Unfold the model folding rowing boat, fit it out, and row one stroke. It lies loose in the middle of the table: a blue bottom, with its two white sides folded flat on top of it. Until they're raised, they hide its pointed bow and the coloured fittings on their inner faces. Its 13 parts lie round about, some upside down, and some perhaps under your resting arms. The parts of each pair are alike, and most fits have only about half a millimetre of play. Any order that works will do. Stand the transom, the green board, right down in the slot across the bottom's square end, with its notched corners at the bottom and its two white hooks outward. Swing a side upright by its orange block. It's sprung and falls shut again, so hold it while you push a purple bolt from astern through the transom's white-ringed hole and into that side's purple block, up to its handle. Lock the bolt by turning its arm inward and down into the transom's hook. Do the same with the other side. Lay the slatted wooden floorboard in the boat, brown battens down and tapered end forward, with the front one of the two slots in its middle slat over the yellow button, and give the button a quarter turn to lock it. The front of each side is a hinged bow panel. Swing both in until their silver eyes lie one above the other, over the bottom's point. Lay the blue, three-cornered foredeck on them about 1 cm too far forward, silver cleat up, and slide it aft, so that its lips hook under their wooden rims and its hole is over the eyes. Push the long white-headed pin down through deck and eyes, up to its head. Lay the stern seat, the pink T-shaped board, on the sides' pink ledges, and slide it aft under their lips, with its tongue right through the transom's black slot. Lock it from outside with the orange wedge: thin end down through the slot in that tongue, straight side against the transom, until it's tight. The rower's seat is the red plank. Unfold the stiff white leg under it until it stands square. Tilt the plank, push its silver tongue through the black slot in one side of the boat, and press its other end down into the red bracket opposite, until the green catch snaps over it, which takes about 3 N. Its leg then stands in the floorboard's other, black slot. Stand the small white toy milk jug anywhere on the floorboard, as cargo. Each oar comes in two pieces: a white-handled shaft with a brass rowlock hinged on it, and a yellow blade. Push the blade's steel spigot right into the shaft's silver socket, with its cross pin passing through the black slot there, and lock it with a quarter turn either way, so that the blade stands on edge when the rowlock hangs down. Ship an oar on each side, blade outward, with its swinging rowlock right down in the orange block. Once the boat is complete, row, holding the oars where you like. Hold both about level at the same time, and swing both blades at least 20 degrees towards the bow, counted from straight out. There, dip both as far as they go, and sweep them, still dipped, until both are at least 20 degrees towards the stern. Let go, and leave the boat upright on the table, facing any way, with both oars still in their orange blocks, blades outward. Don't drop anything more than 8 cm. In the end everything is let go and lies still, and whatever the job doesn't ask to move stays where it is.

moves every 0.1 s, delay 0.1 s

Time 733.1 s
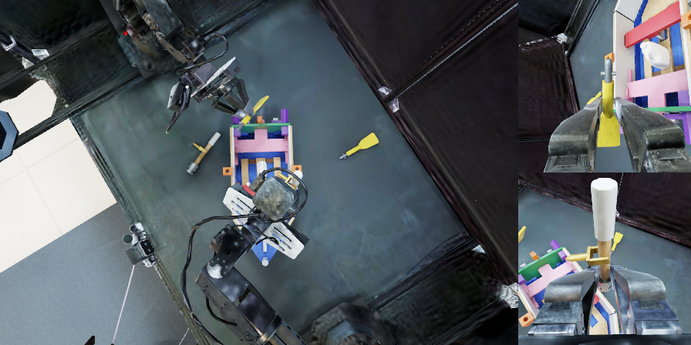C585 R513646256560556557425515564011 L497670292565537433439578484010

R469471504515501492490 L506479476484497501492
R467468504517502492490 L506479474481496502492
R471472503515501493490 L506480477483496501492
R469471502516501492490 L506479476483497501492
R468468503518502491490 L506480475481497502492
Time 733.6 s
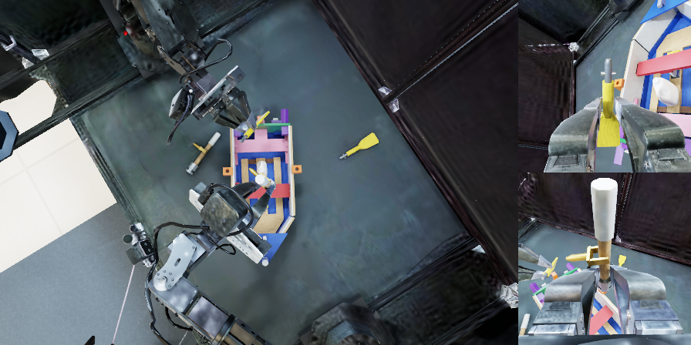C585 R503637258567538564428512568011 L498667285567527430437571467010

R471472502515501493490 L506482478484497502492
R475476501513500495490 L505481476482497502492
R478478500511500496490 L506479472479496503492
R485482499508500497490 L506479468476496503492
R490488499505500499490 L506479468475497503492
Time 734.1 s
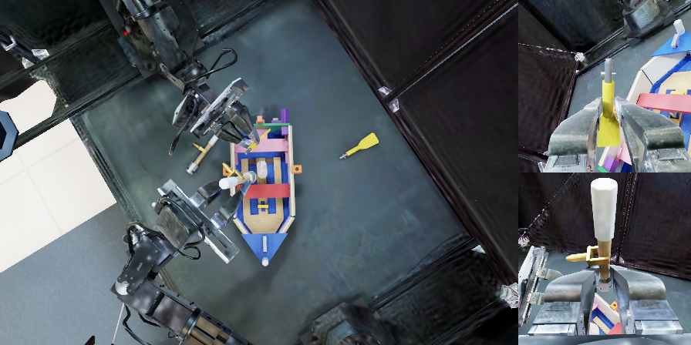C585 R494630259571522567430508571011 L500663275570513430435554446010

R494491499504499500490 L506480469475497503492
R496493499503499500490 L505480471477497502492
R495493499503499501490 L502483478484499500492
R496494499 L499480485490500499492
R496494499 L499479489493499499492
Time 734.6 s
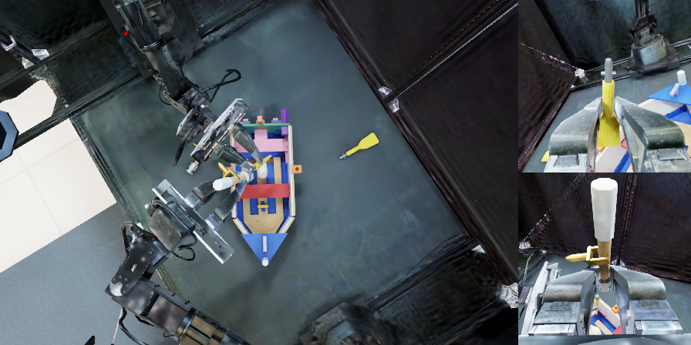C585 R493628259571520568430507571011 L501660266572499431435535432010

R497496499 L499477490493500499492
R498498499 L497478490494500499492
L499479493494500499492
L498479493495500498492
L497477494496501498492
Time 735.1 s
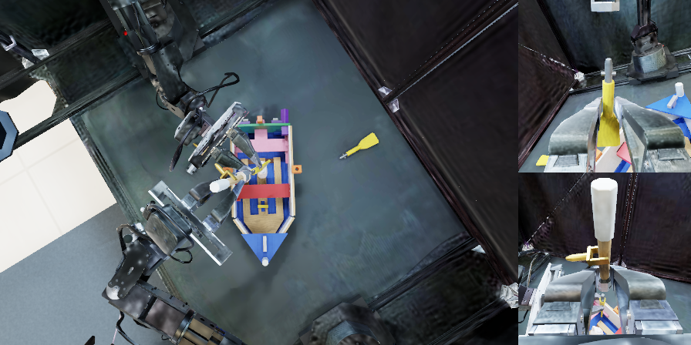C585 R492628259571519568430506571011 L501657264573498431435532431010

L497476494496501498492
L497478495496501498492
L498481495496500498492
L498482496497500497492
L499484496497501497492
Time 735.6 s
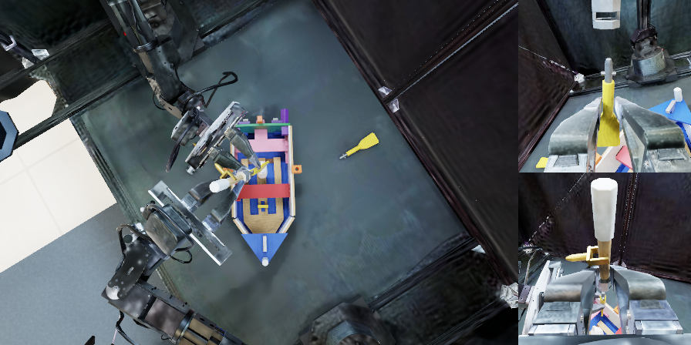C585 R492628259571519568430506571011 L500655264573498431435532431010

L499484496496501498492
L500484497496500498492
L500485497496500498492
L500488498497500498492
L499492498
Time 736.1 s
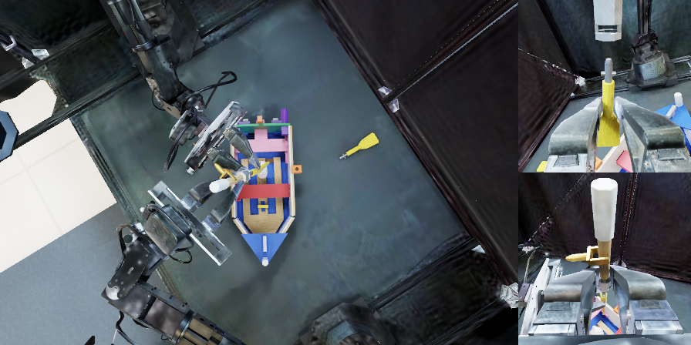C585 R492628259571519568430506571011 L500652263573495431436531430010

L499496498
L500498499
hold
hold
hold
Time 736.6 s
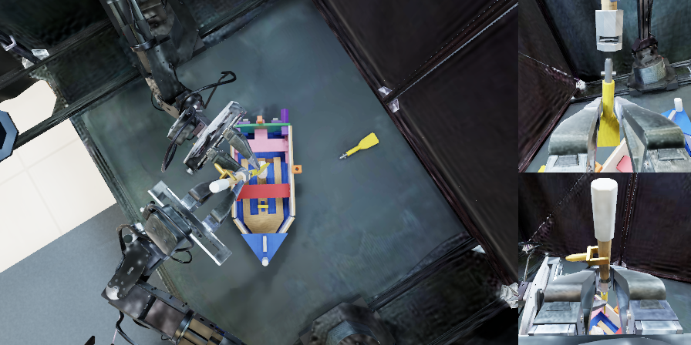C585 R492628259571519568430506571011 L500651262572494431436531430010

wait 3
L499499500
L499497499
L498497498500501501492
L497496498
L498497498
L498498499
L498497499
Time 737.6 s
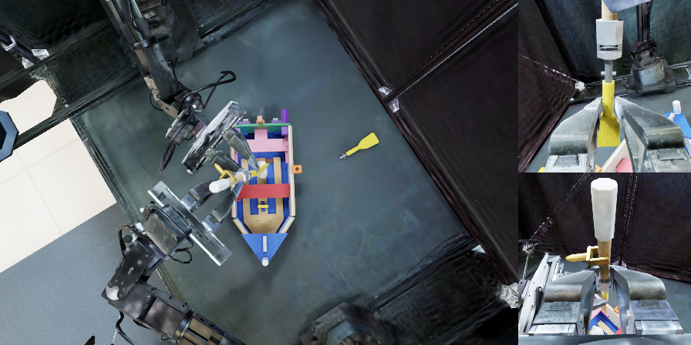C585 R492628259571519568430506571011 L499649262572494431435530430010

L498498499
L497497499
L498496499
L498495498
L497496498
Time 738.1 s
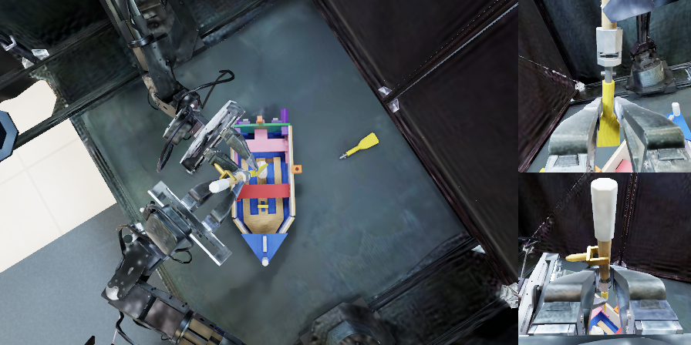C585 R492628259571519568430506571011 L499648262572494431435530430010

L498498499
L498499499
hold
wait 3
L498496498
L498492497
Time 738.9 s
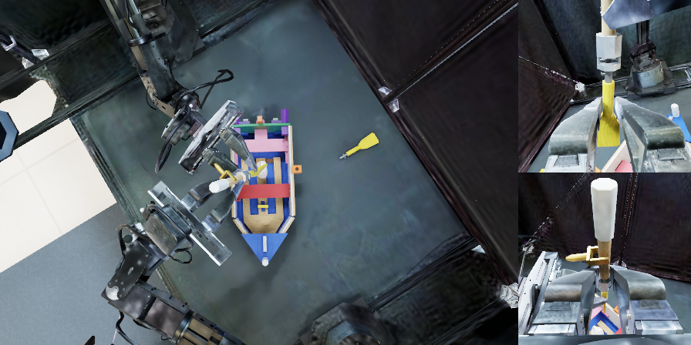C585 R492627259571519568430506571011 L499647261572495431435530430010

L497490497
L496490497
L497493497
L497495498
L498496498
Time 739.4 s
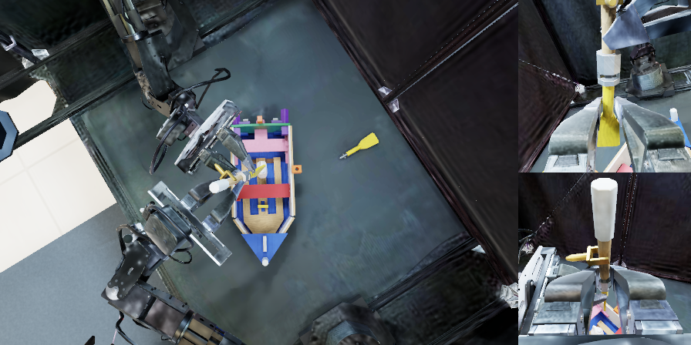C585 R492627259571519568430506571011 L498644261572495431435531430010

L498496498
L498496498
L498497499
L498497499
L498497499
L498497499
L498497499
L498497499
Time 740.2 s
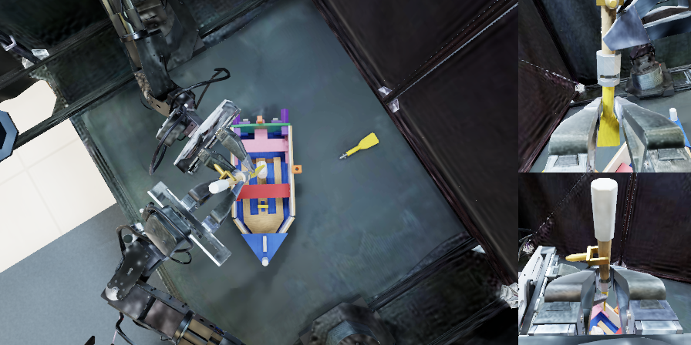C585 R492627258571519568430506571011 L497644261572495431435530430010

L499498499
L499498499
L500498499
L500498499
hold
L500498499
hold
L500498499
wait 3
R500501501498496499490 L499499499501504500492
R500500501497491498490 L499499500502508501492
R500501502496485496490 L499499500504513502492
R500504504495481494490 L499502501506516503492
R499506504494479493490 L498505502507516503492
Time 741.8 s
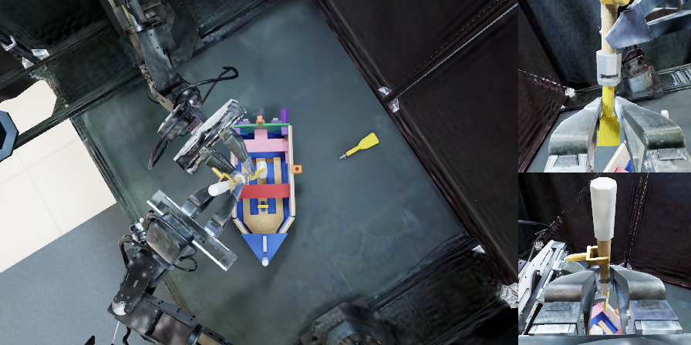C585 R492625258560520577420509560010 L498642259562498422425529440010

R498507504493479493490 L498505503507515502492
R498507504493479493491 L498505502506513502492
R498507503494479493491 L498505502506512501492
R500505503494479494491 L500503502505511501492
R502504503495479494491 L502501503504511501492
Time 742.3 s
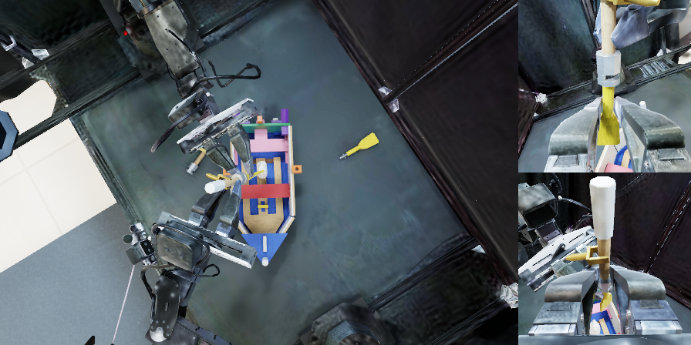C585 R489626258530525592406521525010 L496643258541507409412530462010

R504504504495480494491 L504501504504510502492
R504504504495481493491 L505501503504511502492
R504504503495485494491 L504502502504513503492
R505506503496489495491 L504503502505514504492
R505507503498495497491 L504503502505516504492
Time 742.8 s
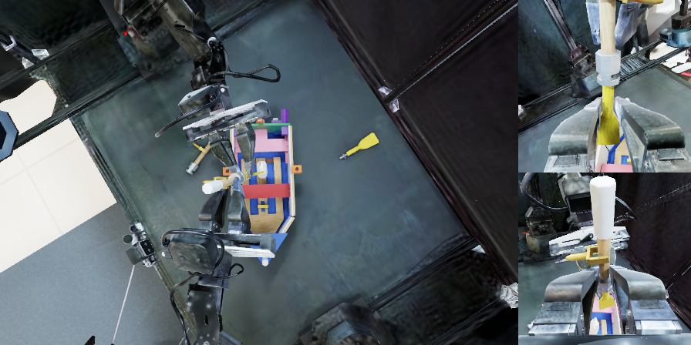C585 R489626259508530595403526500010 L495642259523513404406529481010

R505508503498499497491 L505504502505517505492
R505508503499501497491 L504505502504514505492
R505507503 L505503502503510504492
R506506503499501497491 L506502502501505503492
R506506503499502497491 L506502501500501503492
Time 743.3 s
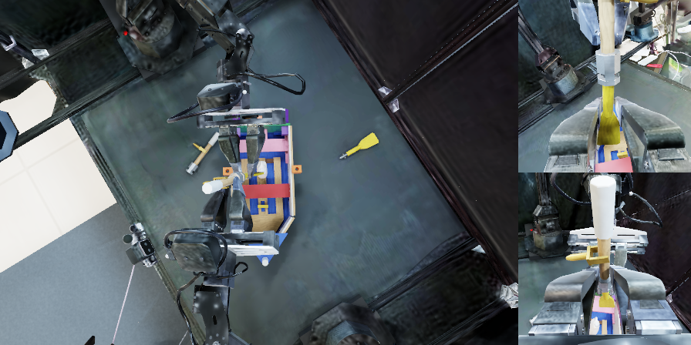C585 R489626259506530595404527498010 L496643258501521402404527505010

R505505502 L505501501499498504492
R504504502 L504501501498497504492
R503504502 L504501501498498504492
R503504502 L504501500498498504492
R502504502 L502501500498498503492
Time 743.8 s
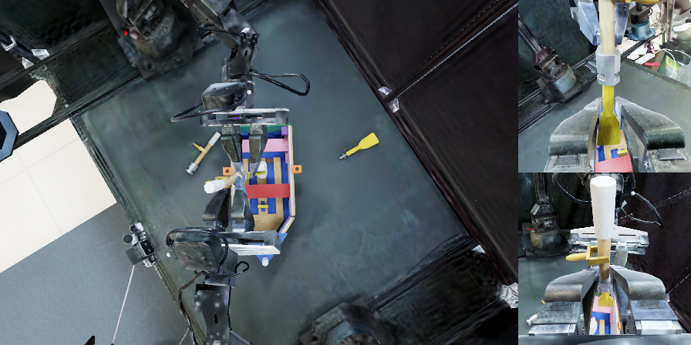C585 R490626259508530595404528499010 L496643259502521402404526504010

R501504501 L501500500499498502492
R499503501
R499502501
R498502501
R499502500
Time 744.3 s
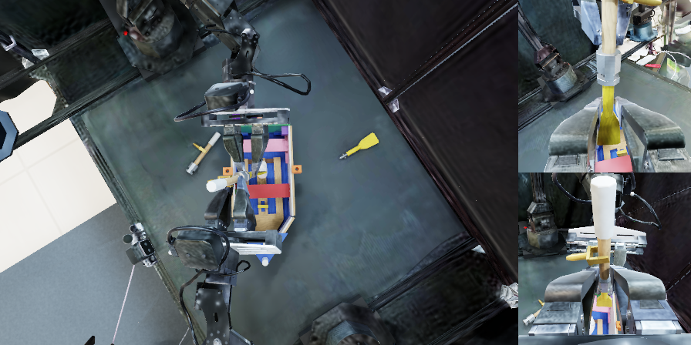C585 R490627259509530595404529500010 L497644259503521402403525503010

R499502500
R498501500
R498501500
R498501500
R498501500
hold
L499498499
R498500499500499501537
R499501500500499501537
R498498500501499500528
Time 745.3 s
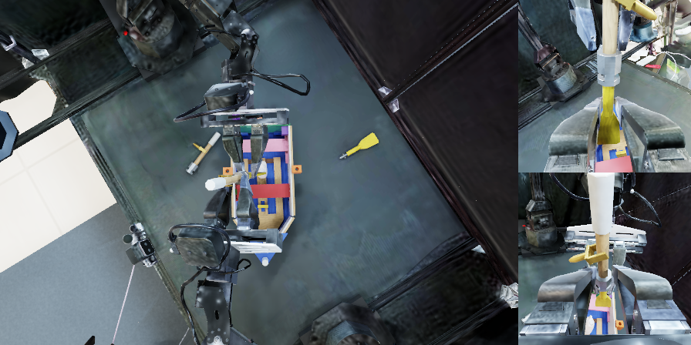C585 R491628260509531595404529500037 L496643258502520402403524503010

R496499498500499501509 L503501503
R493493496 L507505504
R493494495 L506505503
R494493496 L506505503
R495493497500494500500 L506504503502503501492
